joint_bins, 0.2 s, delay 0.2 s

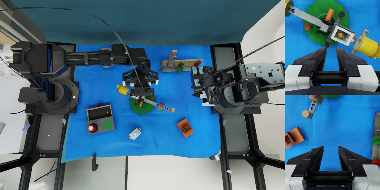R joints 3 -32 39 0 63 0, -13 -211 202, -1 34 -94, 100 5 0, 28. L joints 9 22 -11 -16 84 98, 16 24 144, -28 2 -96, -6 100 4, 19. Camera -167 21 772, 23 -2 -97, 0 -100 2

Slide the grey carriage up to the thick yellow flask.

128 128 128 128 128 128 112 129 134 123 127 132 152 99
